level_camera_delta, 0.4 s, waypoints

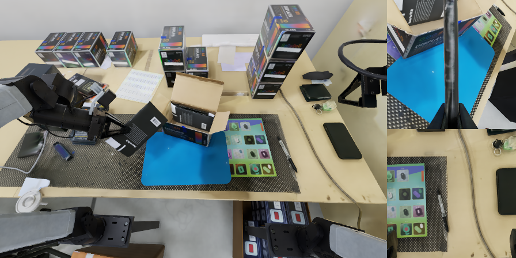R 360 260 223, 2 89 45, 100 0 -3, 98. L -217 395 238, 79 61 11, 49 -52 -70, 10. Camera 563, -3 86 51, 100 3 0

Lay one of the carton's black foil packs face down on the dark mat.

R500500500500500500501 L450545473468452480494
